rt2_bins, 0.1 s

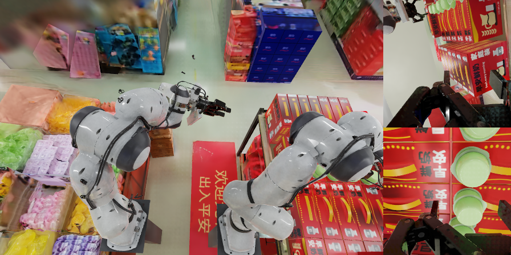R 247 -836 324, -9 -14 -99, 100 -1 -9, 80. L 458 -191 460, -5 -92 -38, 20 36 -91, 58. Camera -142 -35 1321, 51 1 -86, 4 -100 1

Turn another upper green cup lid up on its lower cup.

0 128 106 127 135 123 128 22 126 107 124 119 130 130 87
